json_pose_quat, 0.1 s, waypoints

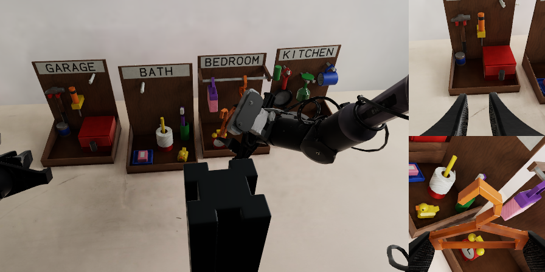R 399 -106 151, 72 57 -40, 69 -50 52, 78. L 278 296 192, 95 -2 -32, -2 -100 0, 19. Camera -132 -8 579, 76 -5 -65, -7 -100 0
{"right": {"position": [0.399, -0.106, 0.151], "rotation": [0.018, -0.673, -0.499, -0.546], "gripper": 0.078}, "left": {"position": [0.278, 0.296, 0.192], "rotation": [0.006, 0.813, -0.008, 0.582], "gripper": 0.019}}

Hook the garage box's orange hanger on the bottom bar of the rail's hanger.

{"right": {"position": [0.421, -0.141, 0.130], "rotation": [0.029, -0.773, -0.364, -0.519], "gripper": 0.067}, "left": {"position": [0.278, 0.300, 0.189], "rotation": [-0.001, 0.820, -0.001, 0.573], "gripper": 0.018}}
